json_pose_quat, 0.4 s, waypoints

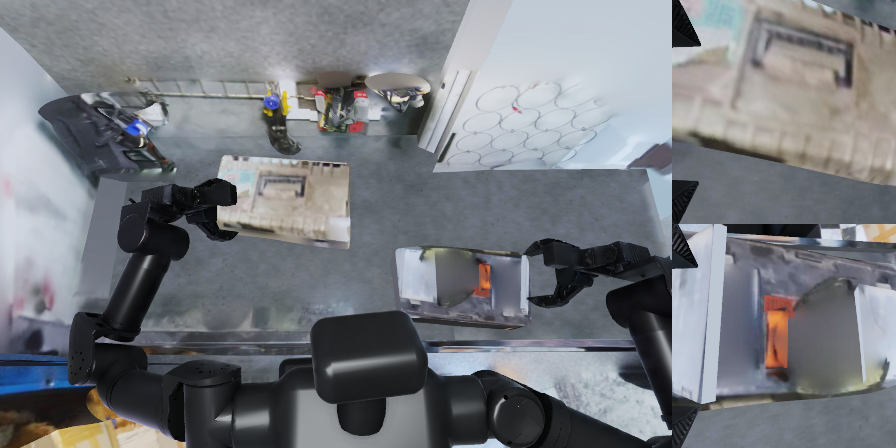R 263 -429 152, 5 40 -92, 99 -11 1, 103. L 464 284 122, 19 -40 -90, -98 -7 -17, 103. Camera 60 33 1183, 33 -1 -95, -3 -100 0
{"right": {"position": [0.263, -0.429, 0.152], "rotation": [0.135, -0.729, -0.652, -0.156], "gripper": 0.103}, "left": {"position": [0.464, 0.284, 0.122], "rotation": [0.080, 0.700, -0.678, 0.210], "gripper": 0.103}}

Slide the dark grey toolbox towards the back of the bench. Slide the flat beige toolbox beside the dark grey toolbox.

{"right": {"position": [0.260, -0.428, 0.141], "rotation": [0.135, -0.729, -0.653, -0.151]}, "left": {"position": [0.501, 0.331, 0.124], "rotation": [0.060, 0.688, -0.701, 0.180]}}
